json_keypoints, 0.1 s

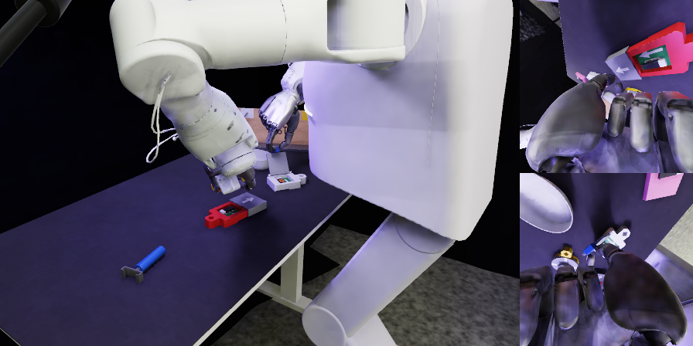R 390 -122 96, 8 -5 -100, -46 -89 1, 12, tips -41 -88 194, -38 -105 193, -21 -78 99, -1 -80 94, 19 -83 88. L 324 101 74, -13 -49 -86, 99 -12 -8, 10, tips -27 92 194, -27 110 194, -12 79 104, 7 80 96, 27 82 87. Camera -261 777 498, 57 -72 -40, -78 -62 0
{"right": {"points": [381.2, -116.8, 215.9, 397.9, -108.1, 96.3, 382.9, -136.8, 96.5], "thumb": [-41.3, -87.6, 193.6], "index": [-38.5, -104.9, 193.1], "middle": [-21.1, -77.7, 99.5], "ring": [-0.9, -80.1, 93.9], "little": [18.9, -82.5, 87.7]}, "left": {"points": [339.6, 159.3, 177.3, 338.3, 98.7, 72.6, 308.7, 102.4, 75.1], "thumb": [-26.7, 92.5, 194.1], "index": [-27.1, 110.0, 194.2], "middle": [-12.2, 78.6, 103.9], "ring": [7.2, 80.4, 95.7], "little": [27.1, 82.5, 87.4]}}

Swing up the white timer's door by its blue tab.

{"right": {"points": [381.3, -116.8, 219.4, 397.7, -108.6, 99.7, 383.3, -136.3, 99.9]}, "left": {"points": [339.7, 159.3, 177.3, 338.1, 98.9, 72.6, 309.0, 102.6, 75.1], "thumb": [-26.9, 92.2, 194.3], "index": [-27.1, 110.3, 194.3]}}
